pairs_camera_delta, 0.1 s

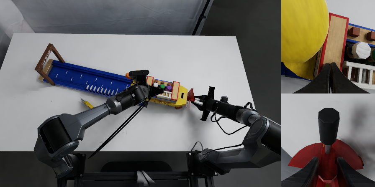R 274 32 848, -55 -23 80, -20 97 14, 23. L 29 -14 782, 21 -8 97, 98 -4 -21, 0. Camera 851, 2 -38 -92

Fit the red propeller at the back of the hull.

R: position x=-14 y=-1 z=-3 rotation rx=+0.0 ry=-1.4 rz=-0.5 grip=-23 | L: position x=-9 y=+15 z=+18 rotation rx=-3.2 ry=-3.0 rz=+0.4 grip=+1
